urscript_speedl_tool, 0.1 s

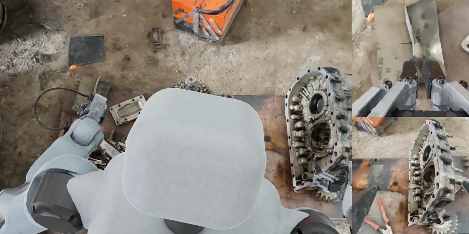R 421 1118 346, -1 61 79, 100 -3 3, 101. L -296 1423 648, -11 74 66, 86 41 -31, 8. Camera 1468, 0 92 39, 100 0 0

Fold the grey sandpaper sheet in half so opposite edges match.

speedl(in_tool([0.000, 0.000, 0.000, 0.00, 0.00, 0.00]), a=5) # right
rq_move(0) # right
speedl(in_tool([-0.006, 0.042, -0.001, -0.06, -0.01, 0.01]), a=5) # left
rq_move(191) # left
